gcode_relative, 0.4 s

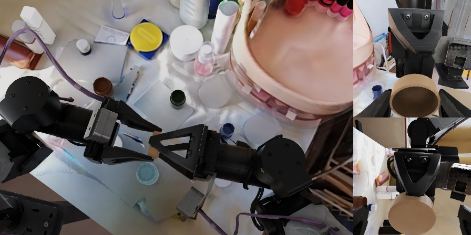R 184 18 206, -2 100 -3, 3 3 100, 90. L 188 38 207, -2 -100 -4, -100 2 6, 44. Camera 112 -25 704, 25 6 -97, 23 -97 0

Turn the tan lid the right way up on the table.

T1 G91 G1 X0.7 Y-1.2 Z-0.5 A-0.4 B0.1 C-0.3 S89.6
T2 G91 G1 X0.0 Y0.0 Z0.0 A0.1 B-0.1 C0.1 S0.0
